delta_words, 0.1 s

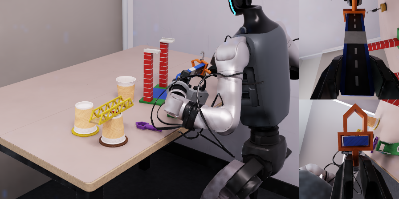R 211 441 1378, -84 -12 -53, -26 94 20, 9. L 115 434 1289, 23 -16 96, -27 94 22, 36. Camera 564, 0 37 93, 100 -1 0

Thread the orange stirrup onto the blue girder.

R left 4 down 1 near 4 tipaway 0 close 9 L right 0 close 12
